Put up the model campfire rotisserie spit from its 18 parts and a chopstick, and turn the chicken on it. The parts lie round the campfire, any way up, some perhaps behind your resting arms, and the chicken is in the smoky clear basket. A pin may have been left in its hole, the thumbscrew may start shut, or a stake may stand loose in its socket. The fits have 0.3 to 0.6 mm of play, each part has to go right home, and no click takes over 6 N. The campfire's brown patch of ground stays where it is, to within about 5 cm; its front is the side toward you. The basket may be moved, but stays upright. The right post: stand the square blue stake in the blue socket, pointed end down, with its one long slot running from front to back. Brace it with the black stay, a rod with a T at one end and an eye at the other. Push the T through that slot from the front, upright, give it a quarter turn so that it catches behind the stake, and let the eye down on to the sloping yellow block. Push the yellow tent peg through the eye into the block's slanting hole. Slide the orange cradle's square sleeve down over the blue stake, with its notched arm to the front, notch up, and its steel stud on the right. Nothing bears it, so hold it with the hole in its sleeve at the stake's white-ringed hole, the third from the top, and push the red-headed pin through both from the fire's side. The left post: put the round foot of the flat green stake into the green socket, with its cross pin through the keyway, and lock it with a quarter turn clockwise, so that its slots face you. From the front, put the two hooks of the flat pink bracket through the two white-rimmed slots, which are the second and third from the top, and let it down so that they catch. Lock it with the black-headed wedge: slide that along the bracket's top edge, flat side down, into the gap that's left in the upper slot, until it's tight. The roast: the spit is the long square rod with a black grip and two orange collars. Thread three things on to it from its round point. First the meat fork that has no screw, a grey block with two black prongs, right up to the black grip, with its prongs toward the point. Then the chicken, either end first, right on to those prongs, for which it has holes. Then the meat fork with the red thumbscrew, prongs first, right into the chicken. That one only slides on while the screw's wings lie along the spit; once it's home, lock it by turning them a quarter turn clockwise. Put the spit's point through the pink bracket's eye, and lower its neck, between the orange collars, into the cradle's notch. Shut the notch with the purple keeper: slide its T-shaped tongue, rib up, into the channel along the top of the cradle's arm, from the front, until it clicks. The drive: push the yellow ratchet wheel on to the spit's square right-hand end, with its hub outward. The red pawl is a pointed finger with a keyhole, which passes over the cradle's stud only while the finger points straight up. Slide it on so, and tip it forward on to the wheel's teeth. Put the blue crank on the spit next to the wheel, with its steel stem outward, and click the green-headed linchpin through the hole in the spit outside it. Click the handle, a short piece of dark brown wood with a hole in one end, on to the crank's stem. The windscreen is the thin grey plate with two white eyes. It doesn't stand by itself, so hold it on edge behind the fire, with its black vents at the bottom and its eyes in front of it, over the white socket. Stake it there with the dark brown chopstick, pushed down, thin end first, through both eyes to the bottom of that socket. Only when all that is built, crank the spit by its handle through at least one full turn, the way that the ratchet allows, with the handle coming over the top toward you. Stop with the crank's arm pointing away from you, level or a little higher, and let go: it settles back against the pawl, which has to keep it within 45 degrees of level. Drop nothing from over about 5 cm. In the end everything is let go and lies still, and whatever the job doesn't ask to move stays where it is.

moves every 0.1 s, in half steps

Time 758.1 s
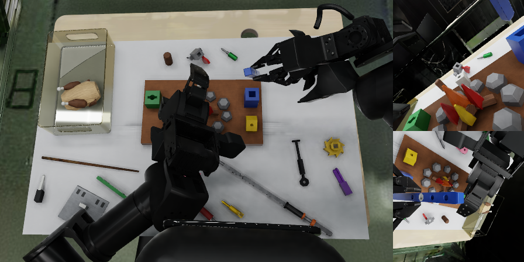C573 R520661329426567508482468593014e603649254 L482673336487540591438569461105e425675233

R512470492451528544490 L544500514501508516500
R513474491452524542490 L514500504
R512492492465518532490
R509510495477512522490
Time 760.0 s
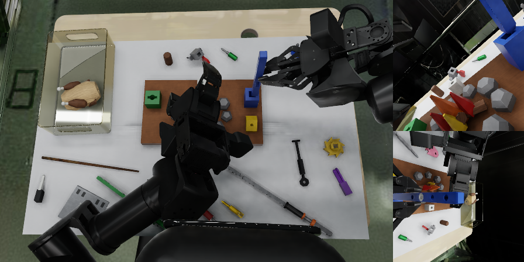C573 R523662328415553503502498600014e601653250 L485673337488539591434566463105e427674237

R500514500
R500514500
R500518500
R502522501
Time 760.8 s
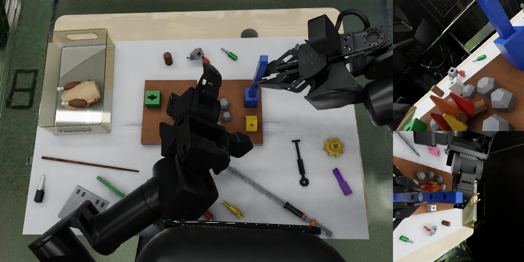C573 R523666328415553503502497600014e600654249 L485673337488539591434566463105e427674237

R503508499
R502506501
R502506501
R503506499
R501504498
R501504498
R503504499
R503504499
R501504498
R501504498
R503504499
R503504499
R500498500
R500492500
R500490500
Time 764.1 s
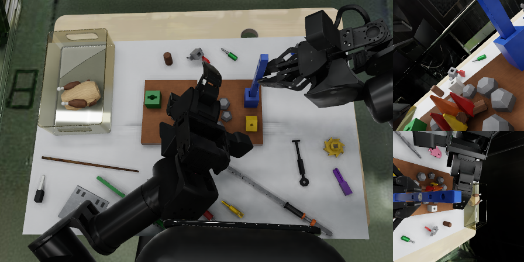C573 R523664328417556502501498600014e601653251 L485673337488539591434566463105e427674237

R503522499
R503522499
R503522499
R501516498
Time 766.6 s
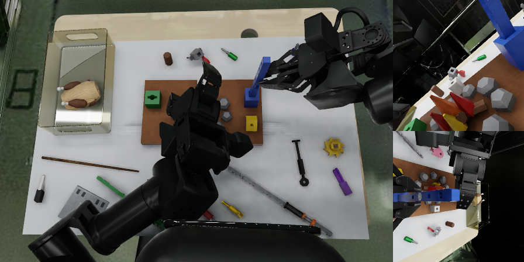C573 R523666328418557502502499600014e601653251 L485673337488539591434566463105e427674237

R500486500
R500486500
R500488500
R500486500
R500486500
R500486500
R500486500
R500486500
R500486500
R500488500
R498492499499498493490
R498498499495496487490
R498498499496496489490
hold
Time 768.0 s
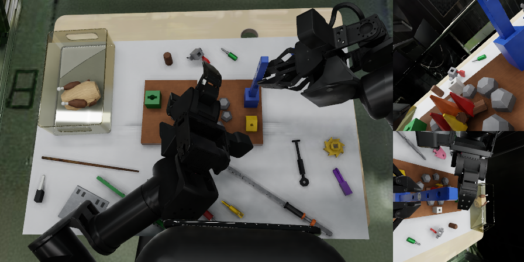C573 R523666328421561500501501600014e601651254 L485673337488539591434566463105e427674237

R501502498
R501506498
R501508498
R501506498
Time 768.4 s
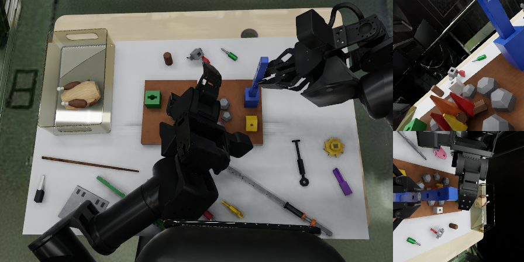C573 R523666328421562500500501600014e601651254 L485673337488539591434566463105e427674237

R501504498
R501504498
R500504500
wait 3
R501498498
R502492496
R502490496
R501486498
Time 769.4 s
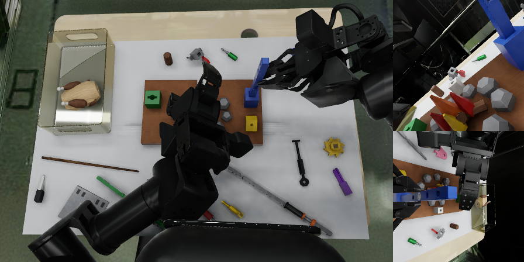C573 R523667327421562500501502600015e601651254 L485673337488539591434566463105e427674237

R501486498
R501486498
R501486498
R501486498
R501486498
R501486498
R501486498
R501486498
R501486498
R501486498
R501486498
R501486498
R501486498
R498492499498496495490
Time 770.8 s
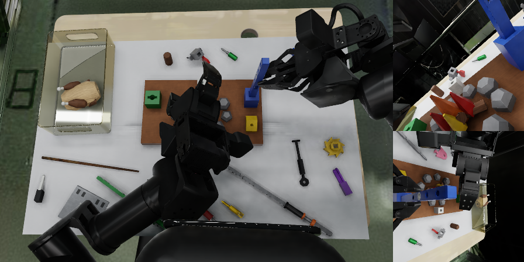C573 R523667327422563499501502600015e601650254 L485673337488539591434566463105e427674237

R497496501493494490490
R496500500494496493490
R496504500
R499504497500504500490
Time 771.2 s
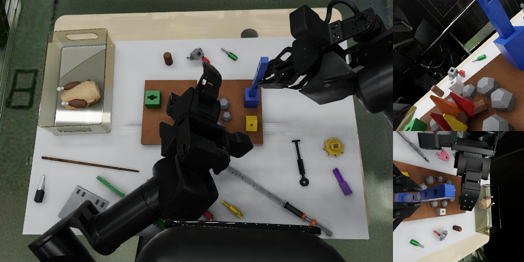C573 R523667328425566497500505600015e601648256 L485673337488539591434566463105e427674237

R502504496500510500490
R500504496500504500490
R498502495498496499490
R495502497498488499490
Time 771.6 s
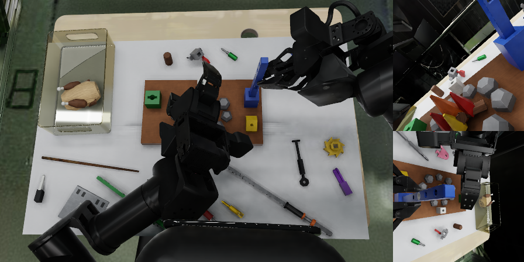C573 R523667328425566498501504600015e601649256 L485673337488539591434566463105e427674237

R494502499498482499490
R493502501497494501490
R495502502499508502490
R498502499500512500490
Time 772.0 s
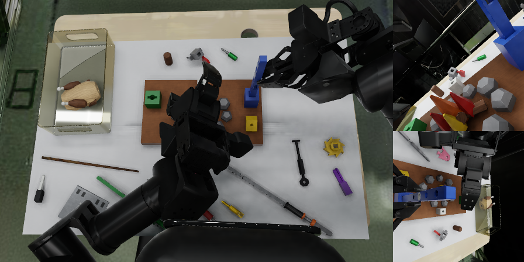C573 R523667328425566497500505600015e601648257 L485673337488539591434566463105e427674237

R503500497500512500490
R504500495500498500490
R504500495500484500490
R499500497498490499490
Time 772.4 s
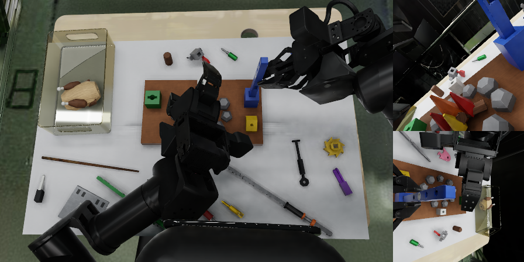C573 R523667328425566496498504600015e601648256 L485673337488539591434566463105e427674237

R496498498497502501490
R496496498
R496494498
R496494498
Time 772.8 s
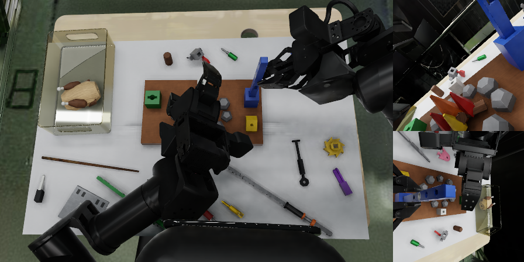C573 R523667328425566496499505600015e601648257 L485673337488539591434566463105e427674237

R496496498
R496496498
R496496498
R496494498
R496496498
R496496498
R496496498
R496496498
R496496498
R496496498
R496496498
R496496498
R498510499499498497490
R497522501499498493490
R497532501499498493490
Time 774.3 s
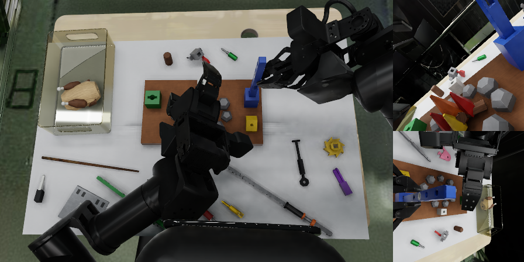C573 R523668328426567496498505600015e601648257 L485673337488539591434566463105e427674237

R500538500
R501540498
R502534496
R502526496
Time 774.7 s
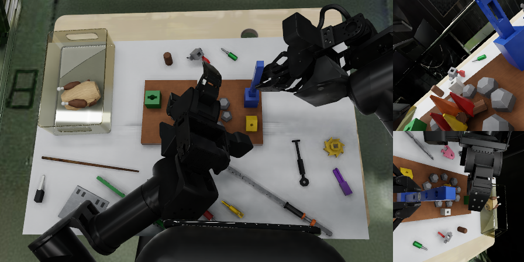C573 R523673328426568496498505600014e600649257 L485673337488539591434566463105e427674237

R502522496
R502518496
R502516496
R502510496
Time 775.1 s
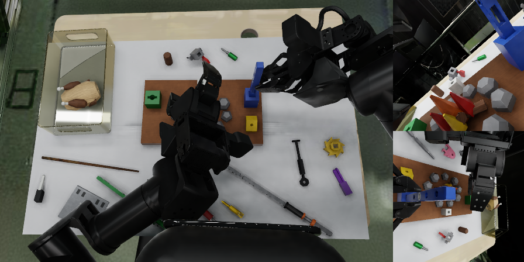C573 R523674328426568496498505600014e600649256 L485673337488539591434566463105e427674237

R502504496
R502504496
R502504496
R502504496
R502504496
R502504496
R502504496
R502504496
R502504496
R502504496
R502504496
R502504496
R502504496
R502504496
R502504496498500499515
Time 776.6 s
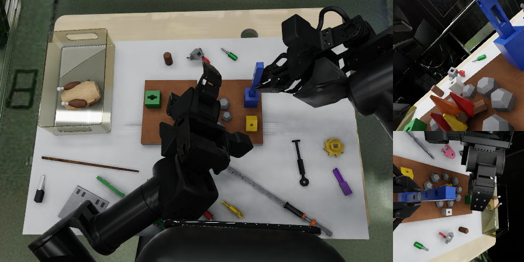C573 R523674328427568496499505600015e600650256 L485673337488539591434566463105e427674237

R502504496498500499515
R501504498500500500512
R503502503
R504500506
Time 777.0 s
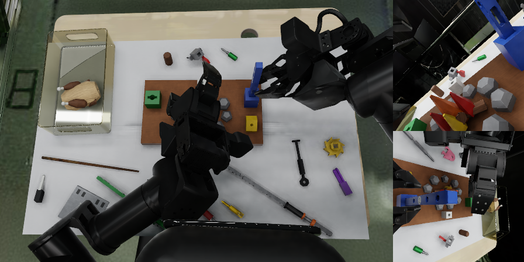C573 R522675327426567494498507600028e600650256 L485673337488539591434566463105e427674237

R505498509
R505498509
R505498509
R505498509
R517484510
R530470512505500498500
R540466508511496494500
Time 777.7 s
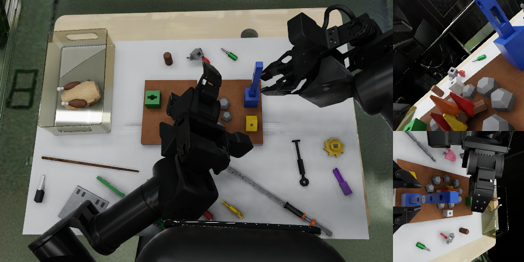C573 R525673327427568494498506600028e601649256 L485673337488539591434566463105e427674237

R542470504516492490500
R536492494529480480500
R526510488541470473500
R516526470544462467500
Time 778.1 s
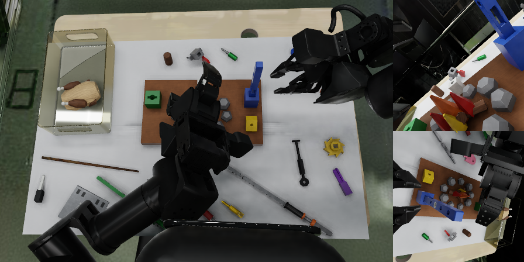C573 R532671326438579501480484597028e608644253 L485673337488539591434566463105e427674237

R514532465543460465500
R514536456541454464500
R514536451538452465500
R514538445536450466500
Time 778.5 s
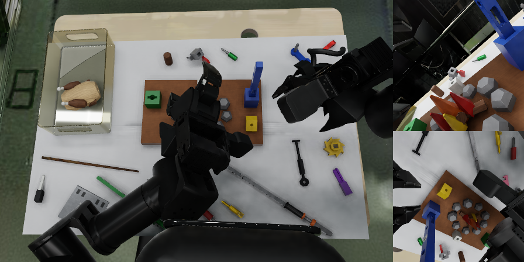C573 R535677318459590509445467576028e614639249 L485673337488539591434566463105e427674237

R514540441532448464500
R519542434528446464500
R521540430525444465500
R529540428525442465500
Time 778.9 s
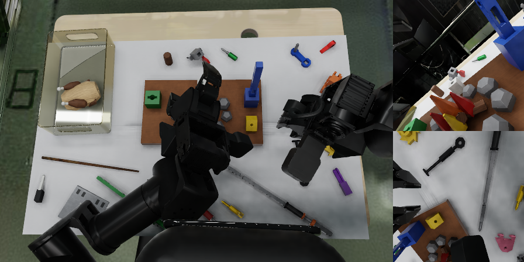C573 R539685305478596517413472541028e619635245 L485673337488539591434566463105e427674237

R531542424521442464500
R537540425519444465500
R536536426515446467500
R533530438510456474500
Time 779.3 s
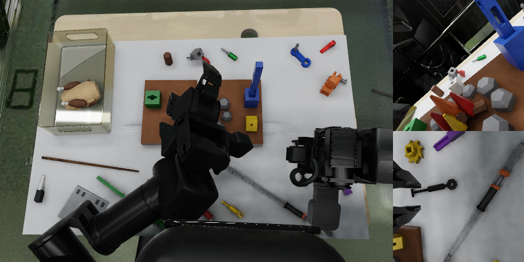C573 R546693291493597524400493501028e623631240 L485673337488539591434566463105e427674237

R528524449506464478500
R516512474503480488500
R504504491502494496500
hold
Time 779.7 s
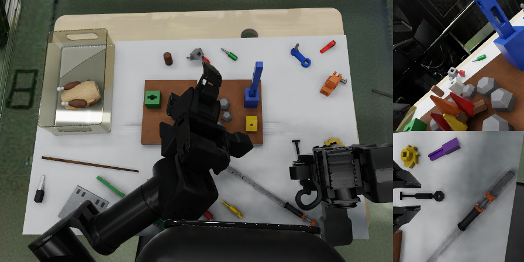C573 R549695286497597526401500489028e624630239 L485673337488539591434566463105e427674237

hold
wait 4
R501514507
R501528516
R500536515
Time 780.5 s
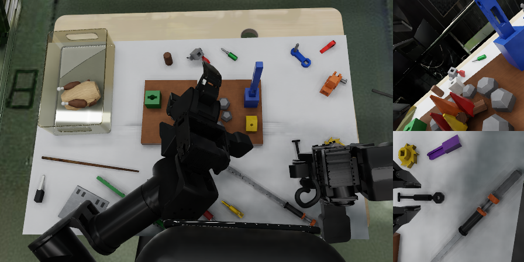C573 R549698288497596527401501489028e623631239 L485673337488539591434566463105e427674237

R498536510
R496528505
R497522503
R497512503
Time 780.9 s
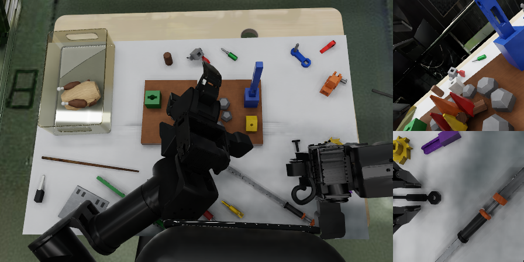C573 R549703290497596526401500489028e622633240 L485673337488539591434566463105e427674237

R497506501
hold
hold
hold
R500502500500502500473
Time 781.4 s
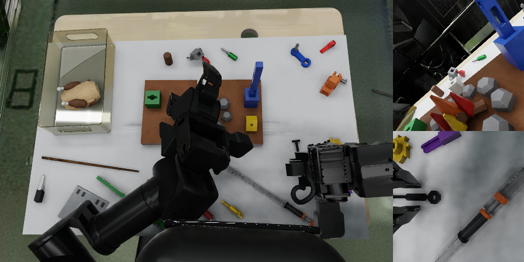C573 R549703290497596526401500489023e622634240 L485673337488539591434566463105e427674237

R500502500500502500473
R503502499501500498483
R504504500501500498489
R504504500498500499489
